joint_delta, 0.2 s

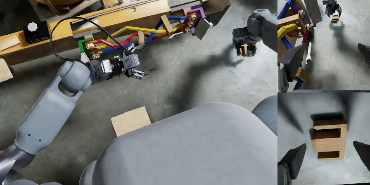R joints -23 32 -58 49 1 -12 -42, 315 -631 27, -7 -24 -97, 96 -29 0, 77. L joints 38 -51 25 -105 -14 12 41, 349 -117 334, 5 -88 -47, -98 5 -21, 80. Camera 101 23 1206, 16 -6 -98, -35 -94 0

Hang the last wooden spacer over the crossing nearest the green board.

R496510500485501505504501 L500500500500500500500501
